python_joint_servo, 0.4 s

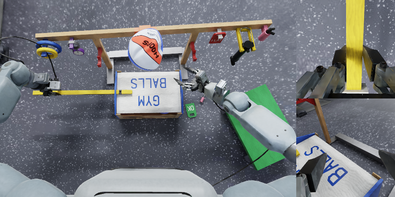R joints -34 26 -37 92 57 10 -17, 504 -157 294, 59 71 -38, 75 -66 -7, 77. L joints 10 -27 50 -61 -5 -6 62, 443 478 168, 0 -18 -98, -100 -1 0, 22. Camera 155 -8 1213, 24 1 -97, 0 -100 -1
right.servo_j([-0.591, 0.458, -0.638, 1.613, 0.997, 0.174, -0.303])
right.gripper.move(0.077)
left.servo_j([0.171, -0.465, 0.880, -1.066, -0.089, -0.112, 1.075])
left.gripper.move(0.022)

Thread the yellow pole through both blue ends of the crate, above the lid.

right.servo_j([-0.622, 0.321, -0.518, 1.829, 1.126, -0.030, -0.119])
right.gripper.move(0.078)
left.servo_j([0.174, -0.470, 0.881, -1.181, -0.088, 0.002, 1.061])
left.gripper.move(0.010)
